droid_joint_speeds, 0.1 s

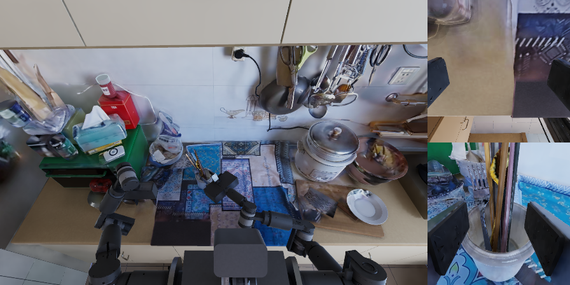R joints 144 -100 13 80 -2 -49 -124, 499 100 127, 70 64 -32, 68 -74 0, 47. L joints -136 -67 119 -115 -61 136 -57, 367 406 98, -3 -2 -100, -1 -100 2, 86. Camera -48 46 1062, 64 2 -77, 1 -100 -2

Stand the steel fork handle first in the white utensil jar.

[-0.03, 0.34, -0.07, 0.99, 0.00, -0.70, 0.08, 0.24, 0.00, 0.00, 0.00, 0.00, 0.00, 0.00, 0.00, 0.00]
